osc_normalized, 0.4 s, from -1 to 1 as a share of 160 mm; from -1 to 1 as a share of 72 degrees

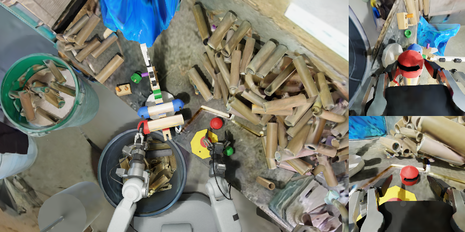R 538 -226 58, 88 -13 -46, -15 -99 -1, 92. L 558 139 171, 89 -13 -44, 45 9 89, 67. Camera 518 -3 1321, 8 0 -100, -2 -100 0

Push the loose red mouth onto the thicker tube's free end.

[0.151, -0.032, -0.177, -0.003, 0.000, 0.001, -0.84, -0.001, -0.006, -0.167, -0.002, 0.001, 0.000, 0.48]
